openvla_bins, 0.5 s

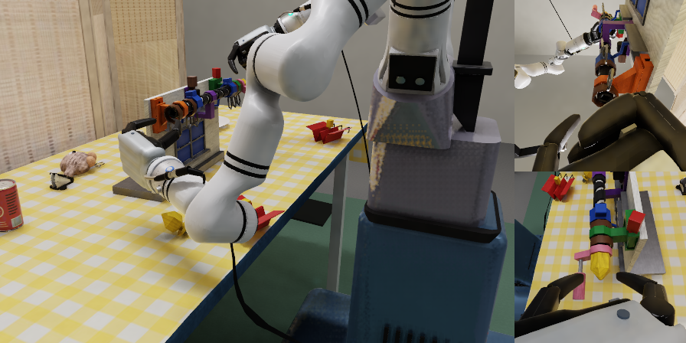R -32 -258 1155, -21 89 -39, -92 -5 38, 37, tips -7 71 134, -6 129 141, -14 89 85, -32 88 81, -51 93 79. L -169 -89 814, 33 -72 61, -93 -12 36, 43, tips 14 64 135, 15 128 142, 20 86 84, 37 87 77, 55 94 72. Camera 391, 0 -93 -35

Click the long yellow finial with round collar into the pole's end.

128 128 128 128 128 128 104 128 128 128 128 128 128 128 128 128 128 128 128 128 128 128 135 140 127 79 122 181 121 128 128 128 128 128 128 128 128 128 128 128 128 128 128 128
